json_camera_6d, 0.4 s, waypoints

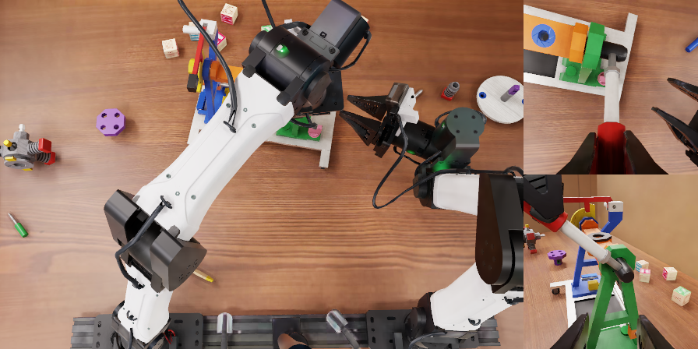R 156 -119 779, -88 -44 16, 47 -85 25, 31. L 80 -121 713, 19 -5 98, 98 -7 -19, 17. Camera 886, -1 -30 -95
{"right": {"position": [0.156, -0.119, 0.779], "rotation": [-0.027, -0.295, -0.955, 0.466, -0.849, 0.249], "gripper": 0.031}, "left": {"position": [0.080, -0.121, 0.713], "rotation": [-0.081, -0.996, -0.033, 0.978, -0.073, -0.193], "gripper": 0.017}}

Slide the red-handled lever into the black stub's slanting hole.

{"right": {"position": [0.156, -0.119, 0.779], "rotation": [-0.027, -0.294, -0.955, 0.466, -0.849, 0.249], "gripper": 0.030}, "left": {"position": [0.080, -0.127, 0.725], "rotation": [-0.078, -0.996, -0.052, 0.979, -0.067, -0.190], "gripper": 0.003}}
